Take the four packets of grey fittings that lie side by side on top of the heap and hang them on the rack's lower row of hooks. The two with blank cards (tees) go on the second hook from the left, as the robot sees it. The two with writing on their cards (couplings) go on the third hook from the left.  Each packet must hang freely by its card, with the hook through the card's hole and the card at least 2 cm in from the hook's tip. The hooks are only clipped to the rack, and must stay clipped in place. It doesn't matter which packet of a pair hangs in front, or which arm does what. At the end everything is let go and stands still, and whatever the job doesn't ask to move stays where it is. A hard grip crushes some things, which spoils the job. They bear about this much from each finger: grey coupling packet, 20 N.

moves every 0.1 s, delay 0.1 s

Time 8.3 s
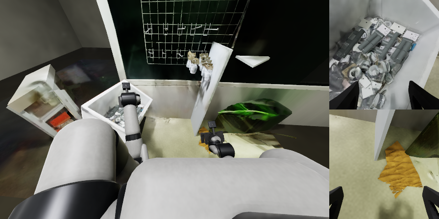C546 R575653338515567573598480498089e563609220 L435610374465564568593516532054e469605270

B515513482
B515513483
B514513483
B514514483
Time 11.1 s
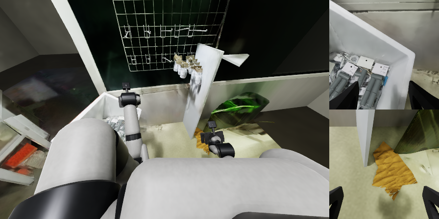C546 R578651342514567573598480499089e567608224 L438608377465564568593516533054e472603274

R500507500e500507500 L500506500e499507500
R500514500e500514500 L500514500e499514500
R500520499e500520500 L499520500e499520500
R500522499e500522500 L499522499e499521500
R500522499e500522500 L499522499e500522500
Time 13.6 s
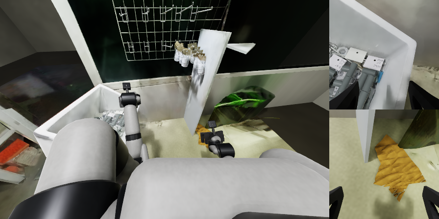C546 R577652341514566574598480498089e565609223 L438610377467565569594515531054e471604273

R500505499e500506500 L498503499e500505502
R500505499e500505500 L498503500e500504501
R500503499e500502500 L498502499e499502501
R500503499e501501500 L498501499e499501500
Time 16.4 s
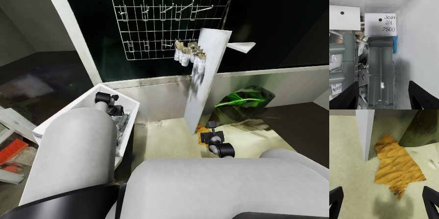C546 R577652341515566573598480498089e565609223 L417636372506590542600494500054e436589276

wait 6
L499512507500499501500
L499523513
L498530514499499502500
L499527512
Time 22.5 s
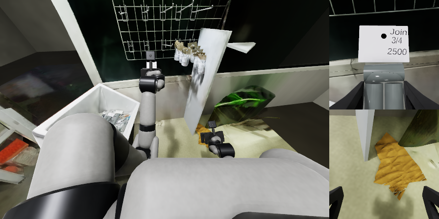C546 R577652340515566573598480498089e565609223 L481563390489524597599505510042e479599281

L522492497504501498500
L520494497503500498500
L523490496505498499500e523499494
L536486495507500499500e529498492
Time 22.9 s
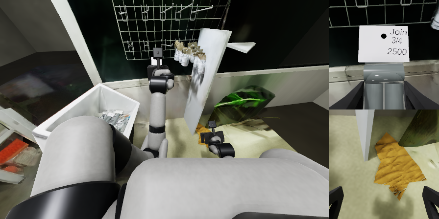C546 R577652341515566573598480498089e565609223 L490557388488517598599503512042e487598279

L522493497504501498500
L519494497503500498500
L521492497503499499500
L526490497504500499500e523495494
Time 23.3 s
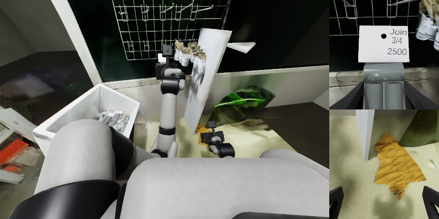C546 R577652341515566573598480498089e565609223 L500553387488511599599501512042e495597277

L518491498503500499500e524495493
L514496499
L518492500502501498500
L524486501
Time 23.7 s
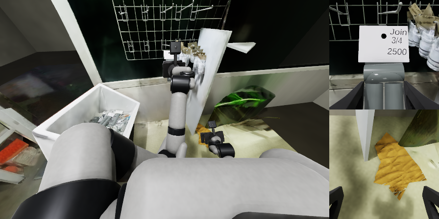C546 R577652340515566573598480498089e565609223 L507549386487508599599500513042e502595276

L517489501e517492499
L504496500e511497497
hold
L502502501
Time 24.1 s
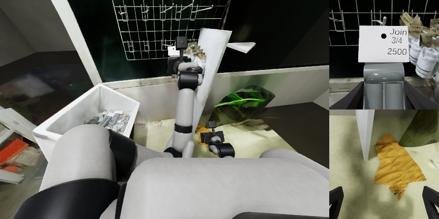C546 R577652340515566573598480498089e565609223 L512545386486507599599499514042e507592276

L502501501
L502501500
L502502500
L501502500
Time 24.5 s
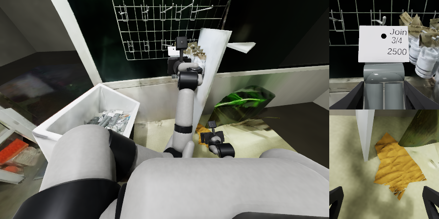C546 R577652340515566573598480498089e565609223 L512545386486507599599499514042e507592276

hold
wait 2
L498493507500501502500
L497486514500501504500
L496485515500500504500
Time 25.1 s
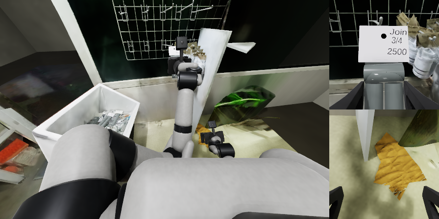C546 R577652340515566573598480498089e565609223 L512545387489506599599500511042e506592277

L499488511
L498493508
L498496507
L499497505
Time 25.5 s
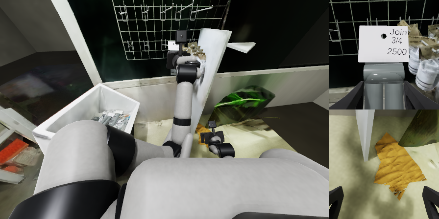C546 R577652340515566573598480498089e565609223 L512541391489506599599502511042e506589282

L499500505
L499503506500499500500
L499505506500498499500
L500502504
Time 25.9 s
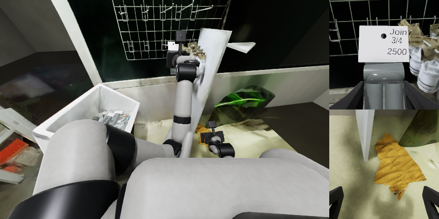C546 R577652340515566573598480498089e565609223 L512541393489506599599502511042e507588283

L498501502
L497503501
L497502500
L498502500
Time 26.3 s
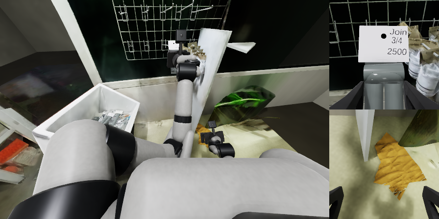C546 R577652340515566573598480498089e565609223 L512541394489505599599502511042e507587283

L498502500
L499502500
L499502500
hold
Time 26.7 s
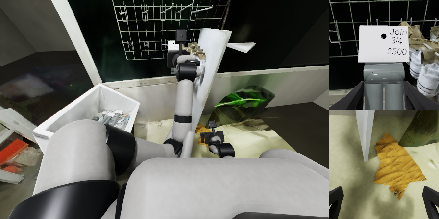C546 R577652340515566573598480498089e565609223 L512541394488505599599502512042e507587283

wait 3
L498502502
L497503504501500499500
L499503505501500498500
L502503504
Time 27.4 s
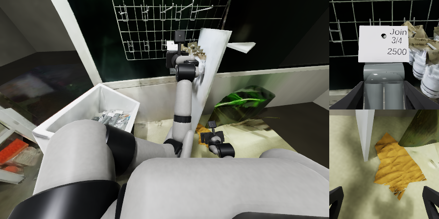C546 R577652340515566573598480498089e565609223 L511542395487505599599501513042e507587283

L501502503
L500502502500499499500
L501502502
L501503502501500499500
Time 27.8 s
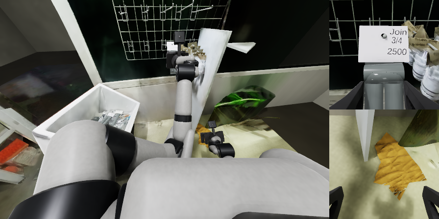C546 R577652340515566573598480498089e565609223 L511542396486505599599500514042e508587283

L500503501
L500503501
hold
hold
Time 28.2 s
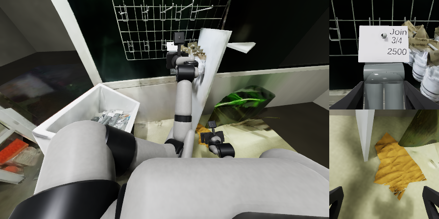C546 R577652340515566573598480498089e565609223 L511543397486505599599499514042e508587283

hold
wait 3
L500501502
L500502504501500500500
L499507507506500501500
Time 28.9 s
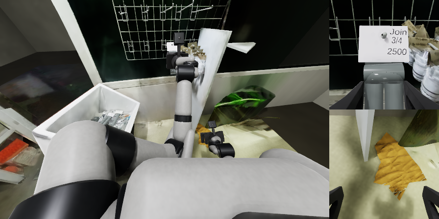C546 R577652340515566573598480498089e565609223 L511543397486504599599499514042e508587283

L499509508509500501500
L498513509511500502500
L498517510512500503500
L498513511513500503500
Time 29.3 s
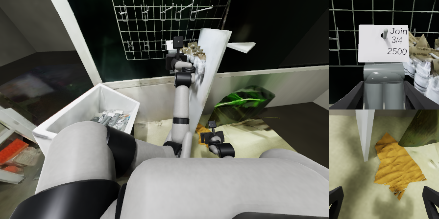C546 R577652340515566573598480498089e565609223 L510543401486488598599497513042e506589282

L498509511514500503500
L498506512514500503500
L498506512514500503500
L499501513512500502500
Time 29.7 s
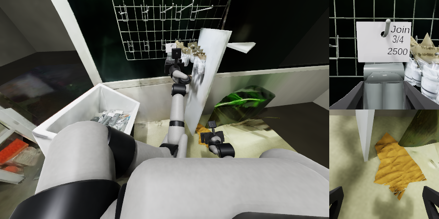C546 R577652340515566573598480498089e565609223 L509548406487469594599498513042e503591282

L499500513510500502500
L498499515506500501500
L497500518
L499500512
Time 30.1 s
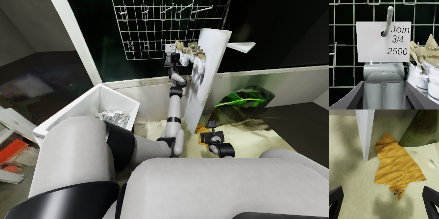C546 R577652340515566573598480498089e565609223 L508549412487458590599498513042e501588287

L499500510
L498501511
L497500512
L500499507
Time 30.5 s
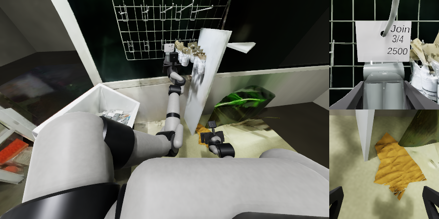C546 R577652340515566573598480498089e565609223 L506550416487458590599498514042e501585291

L500500506
L500500507
L499500508
L500500508
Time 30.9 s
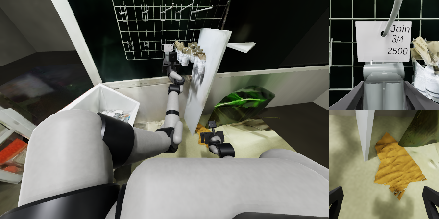C546 R577652340515566573598480498089e565609223 L506551419487458590599498514042e500582293

L500500508
L500499505
L501499502500501501514
L501499501500501501513
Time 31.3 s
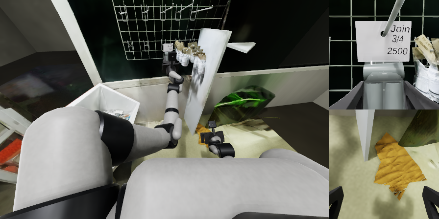C546 R577652340515566573598480498089e565609223 L505551421487458590599498514044e500580295

L501499501500501500508
hold
hold
hold
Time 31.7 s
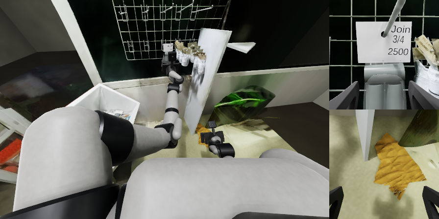C546 R577652340515566573598480498089e565609223 L505551421487458590599498514054e500580295

hold
hold
hold
hold
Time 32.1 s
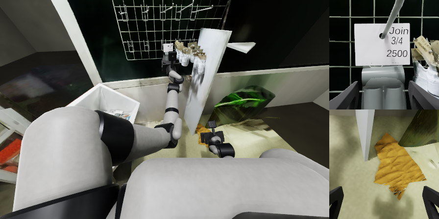C546 R577652340515566573598480498089e565609223 L505550421488458590599498513054e500581295

hold
L501507489499500500500
L503512477498500500500
L502522475490500500500
L495534480481500499500
L489532481479500499500
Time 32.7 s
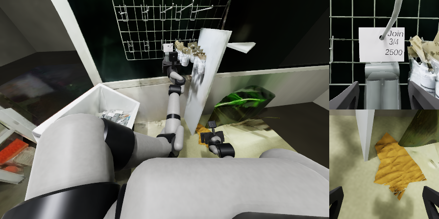C546 R577652340515566573598480498089e565609223 L506552414487466593599497513054e502587288

L490527482480501499500
L485528482480501500500
L483531482480501500500
L479532481480500500500
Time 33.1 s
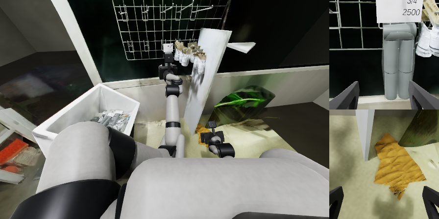C546 R577652340515566573598480498089e565609223 L500562407489494599599499511054e502593280

L477532481480501500500
L472532481480501500500e484510496
L468533480480501501500e479510499
L463534480480501502500
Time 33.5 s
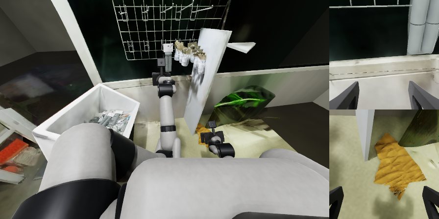C546 R577652340515566573598480498089e565609223 L491575400491523597600502509054e499597277

L460531481482501501500
L455532481482500502500
L453533481482500503500
L453531482484500503500
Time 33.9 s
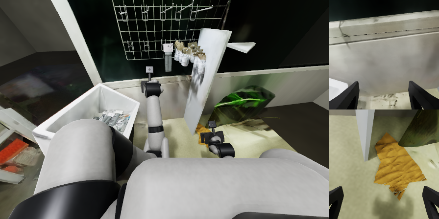C546 R577652340515566573598480498089e565609223 L475590392494549587600504505054e488599278

L451530482485500503500
L451531483486500503500
L451530484486500503500
L452532485487500503500
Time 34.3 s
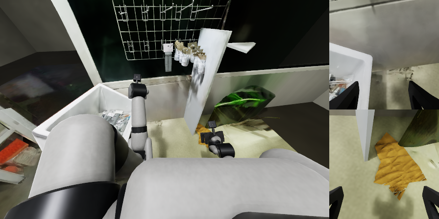C546 R577652340515566573598480498089e565609223 L455602385492566575600508504054e471600279

L450532485487499503500
L450533485488499503500
L450532486488499503500
L449532487489499503500
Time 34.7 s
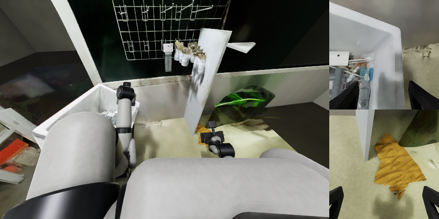C546 R577652340515566573598480498089e565609223 L436615380490578562599511503054e457599277

L449531488491500503500
L450531490492500503500
L452534491492499503500
L463531495494499502500
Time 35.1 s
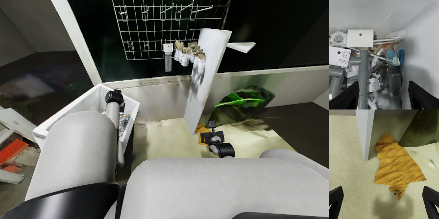C546 R577652340515566573598480498089e565609223 L416629375486585551599515502054e447596276

L474526498497500501500
L488513501
L496504500
hold
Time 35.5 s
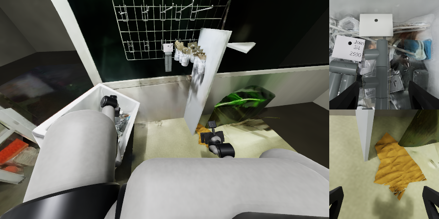C546 R577652340515566573598480498089e565609223 L407637374485587546599516502054e445594277

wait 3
L495510508
L491520514500499501500
L489525515
L495522514
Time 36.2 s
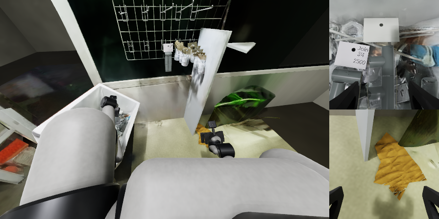C546 R577652340515566573598480498089e565609223 L404641378484587547599517502054e446593280

L495516512501499501500
L496508507
L498509505
L498511505
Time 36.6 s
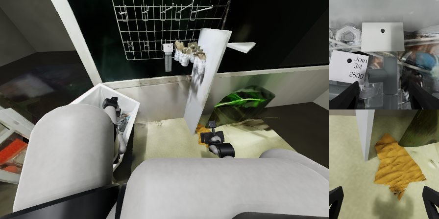C546 R577652340515566573598480498089e565609223 L402647382484587547598518502054e449590285

L498511505
L498509504
L498507504
L498507503
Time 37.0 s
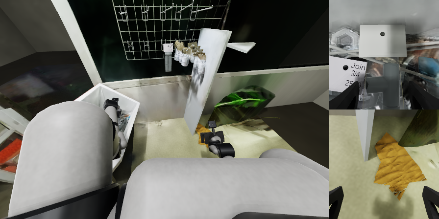C546 R577652340515566573598480498089e565609223 L401650383484587547598518502054e449587288

L498508503
L498508503
L499505502500500500495
L499502501500500500495
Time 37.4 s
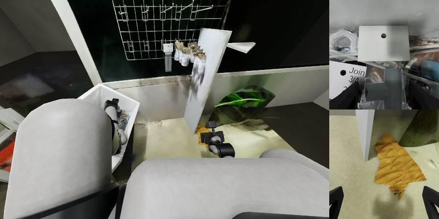C546 R577652340515566573598480498089e565609223 L401653385484587547598518502053e449584291

L499502500500499500492
L499503499500499500492
L499502499500500501492
L500502500500500501492
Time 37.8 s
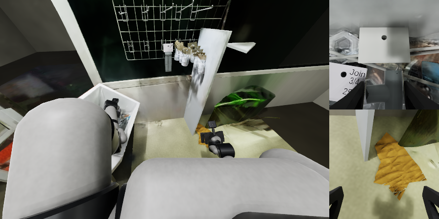C546 R577652340515566573598480498089e565609223 L401653385484587547598517502041e449584291

L500503499500500501494
L500502499500500500495
L500502500500500500495
L500501500500500500506
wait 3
L503500496
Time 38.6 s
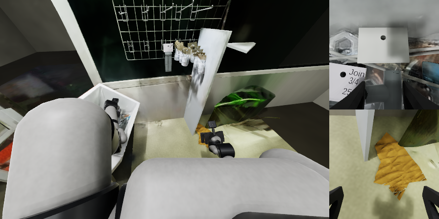C546 R577652340515566573598480498089e565609223 L401653385483587547598518503040e449584291

L507498492
L508496488
L511499487
L512486487501499500500
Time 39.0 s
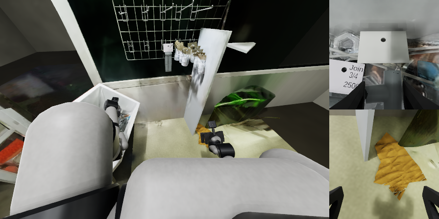C546 R577652340515566573598480498089e565609223 L403649384483585549598518504040e450589286

L513472489504499501500
L515459494508499501500
L517455497511498501500
L518453499514497502500
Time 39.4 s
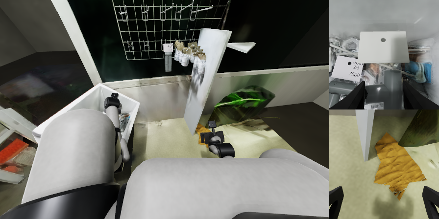C546 R577652340515566573598480498089e565609223 L408634382480579557598520507040e452596279

L520454501515497502500
L521456501515497503500
L521454502516498503500
L525454504518499502500
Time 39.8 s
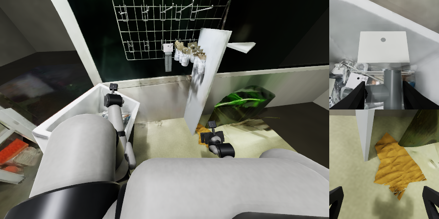C546 R577652340515566573598480498089e565609223 L416612383475563573597521515040e459601274

L526455504518499502500
L530457504518500502500
L531457504518501502500
L532458502518502501500e517506493
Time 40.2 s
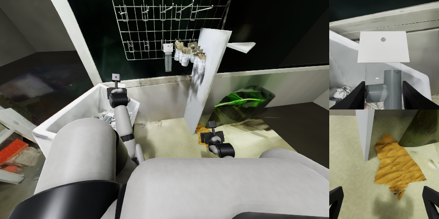C546 R577652340515566573598480498089e565609223 L427591385473540587596520521040e469604272

L534460501517502500500e515505493
L538462500516503500500
L540463499516504499500
L541466497515504498500
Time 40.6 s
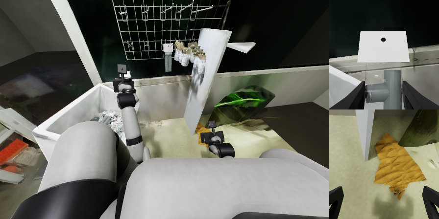C546 R577652340515566573598480498089e565609223 L442573386476516596596516522040e476606270

L543468497514505498500
L545470497513505497500
L544470496512505496500
L545471497510505495500
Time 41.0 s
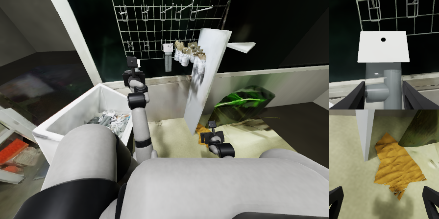C546 R577652340515566573598480498089e565609223 L460558385483497598598509518040e481606268

L544472498509505495500
L535475501506504497500
L526480503503502498500
L514489503
